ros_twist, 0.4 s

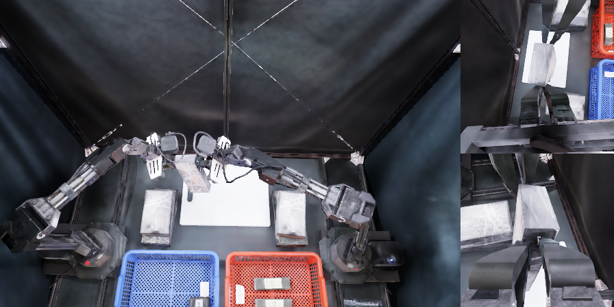R 249 86 296, 20 72 -66, 97 -22 6, 0. L 251 179 268, 14 -56 -82, -98 -21 -3, 0. Camera -211 -1 1255, 46 -2 -89, 1 -100 3

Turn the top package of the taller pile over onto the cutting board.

right_twist: {linear: {x: 0.071, y: -0.106, z: -0.059}, angular: {x: -0.15, y: -0.27, z: -0.02}}
right_gripper: {position: 0.000}
left_twist: {linear: {x: 0.066, y: -0.109, z: -0.061}, angular: {x: -0.03, y: -0.32, z: 0.01}}
left_gripper: {position: 0.001}
